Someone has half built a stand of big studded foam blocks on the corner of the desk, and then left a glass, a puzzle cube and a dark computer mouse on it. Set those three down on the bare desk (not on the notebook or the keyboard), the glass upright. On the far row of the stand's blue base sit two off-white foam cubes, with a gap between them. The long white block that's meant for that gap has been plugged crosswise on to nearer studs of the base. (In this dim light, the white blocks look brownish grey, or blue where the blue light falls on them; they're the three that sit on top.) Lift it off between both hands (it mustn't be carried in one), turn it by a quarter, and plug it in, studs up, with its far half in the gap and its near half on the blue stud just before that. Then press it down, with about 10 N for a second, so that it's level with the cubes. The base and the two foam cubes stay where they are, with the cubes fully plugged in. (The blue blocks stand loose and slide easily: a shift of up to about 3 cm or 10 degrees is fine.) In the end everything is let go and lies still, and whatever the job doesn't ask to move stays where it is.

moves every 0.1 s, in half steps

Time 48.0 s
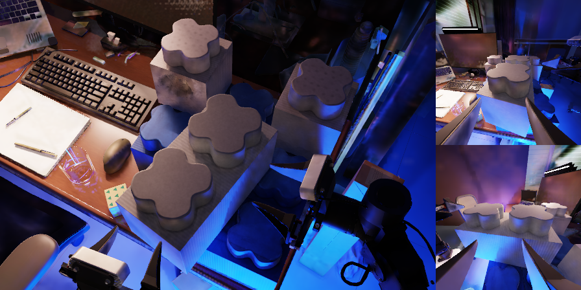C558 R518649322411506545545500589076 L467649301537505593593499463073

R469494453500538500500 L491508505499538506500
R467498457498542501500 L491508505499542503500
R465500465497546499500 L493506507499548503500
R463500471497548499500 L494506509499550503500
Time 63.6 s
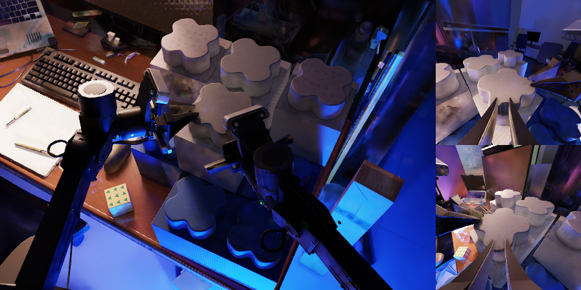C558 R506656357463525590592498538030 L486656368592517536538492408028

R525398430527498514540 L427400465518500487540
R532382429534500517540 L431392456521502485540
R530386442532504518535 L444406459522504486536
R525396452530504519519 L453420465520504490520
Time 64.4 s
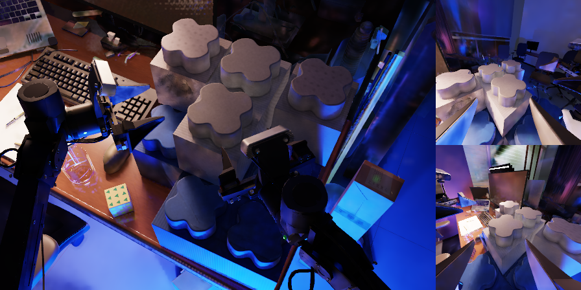C558 R511644343461513591592497540087 L470643363592508538538491408086

R507444496516502514500 L502458485518502498500
R507444496516502514500 L502458485518502498500
R507452496513502511500 L502466487515502498500
R505466497510502508500 L501480490509502499500
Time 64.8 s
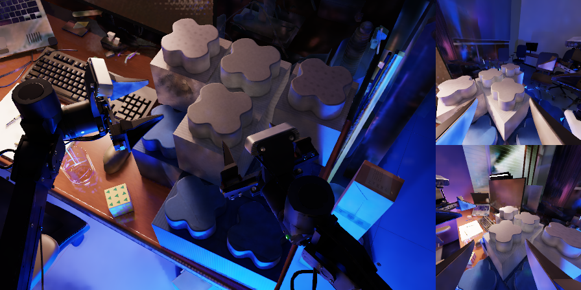C558 R512638342462507592592499539087 L471638361593505537538497407086

R502484499505500504500 L501492497
R500494500
hold
L499504503
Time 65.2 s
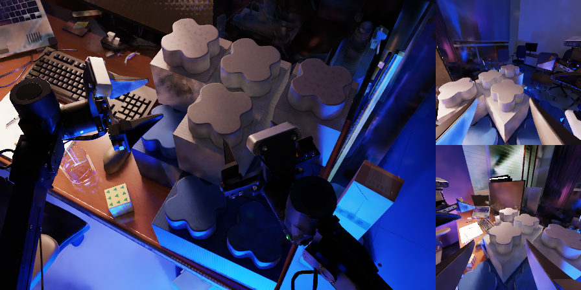C558 R512637342462505592592500538087 L471637360593504537537498407086

hold
hold
hold
hold
hold
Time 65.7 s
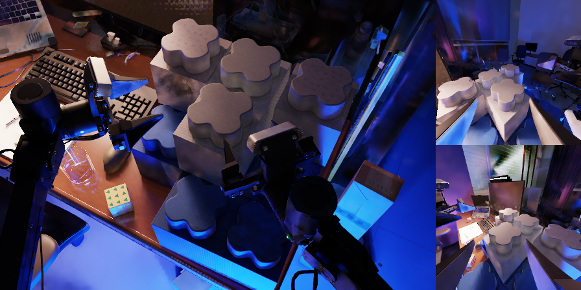C558 R513637342462505592592500538087 L471637361593504537537498407086

hold
hold
hold
hold
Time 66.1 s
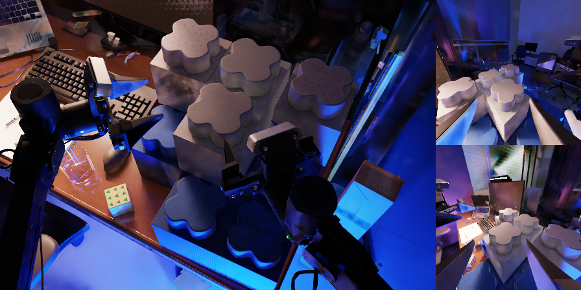C558 R513637342462505592592500538087 L471637361593504537537498407086

hold
hold
hold
hold
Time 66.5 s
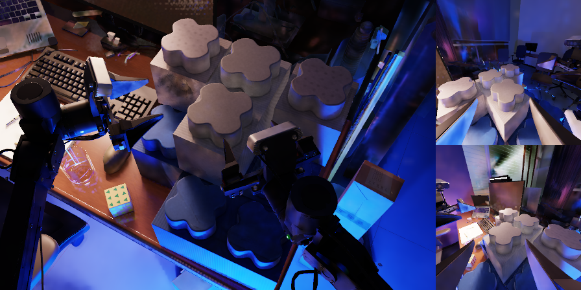C558 R513637342462505592592500538087 L471637361593504537537498407086

hold
hold
hold
hold
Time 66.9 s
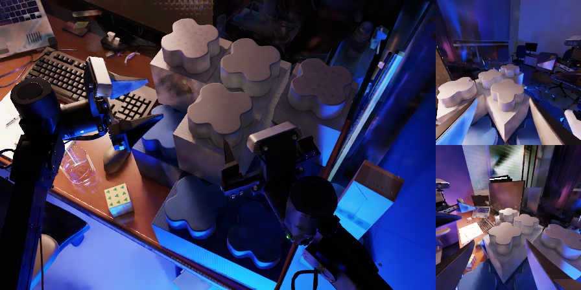C558 R513637342462505592592500538087 L471637361593504537537498407086

done
